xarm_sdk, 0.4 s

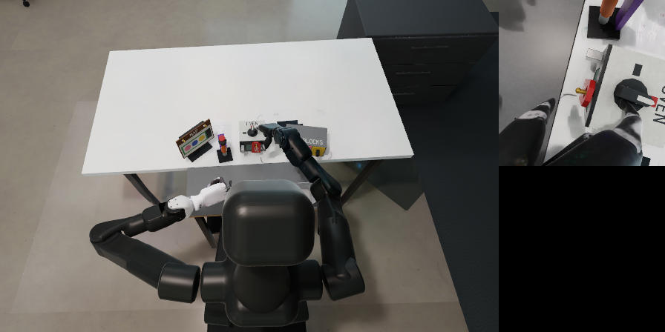R 577 -20 112, -10 35 -93, 96 29 0, 79, tips 0 78 171, 1 169 178, -12 94 122, -29 102 125, -46 106 121. L 388 129 134, 92 -12 -37, -15 -99 -6, 44, tips -3 100 159, -3 166 162, 11 110 106, 31 106 108, 49 108 108. Camera -92 20 1174, 46 0 -89, -2 -100 -1
right.set_servo_cartesian([576.5, -19.6, 112.3, 179.8, -21.1, 106.7])
right.set_gripper_position(726)
right.move_thumb(0.3, 78.2, 170.9)
right.move_index(0.9, 169.0, 177.7)
right.move_middle(-12.2, 94.0, 122.2)
right.move_ring(-29.1, 101.9, 125.0)
right.move_little(-45.5, 105.6, 120.7)
left.set_servo_cartesian([387.7, 128.8, 133.8, -171.4, -68.1, -16.5])
left.set_gripper_position(416)
left.move_thumb(-2.6, 100.1, 158.7)
left.move_index(-2.8, 166.2, 161.9)
left.move_middle(11.3, 109.7, 106.2)
left.move_ring(30.7, 106.0, 108.0)
left.move_little(49.2, 108.3, 107.8)

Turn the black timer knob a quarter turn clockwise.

right.set_servo_cartesian([577.1, -26.1, 126.7, 179.7, -21.7, 107.3])
right.set_gripper_position(762)
right.move_thumb(0.3, 78.9, 170.8)
right.move_index(0.8, 168.1, 178.0)
right.move_middle(-12.2, 94.0, 122.1)
right.move_ring(-29.0, 101.9, 124.9)
left.set_servo_cartesian([387.9, 128.8, 133.6, -170.9, -68.2, -16.9])
left.set_gripper_position(455)
left.move_thumb(-2.6, 100.2, 158.7)
left.move_index(-2.7, 165.6, 162.0)
left.move_middle(11.3, 109.8, 106.1)
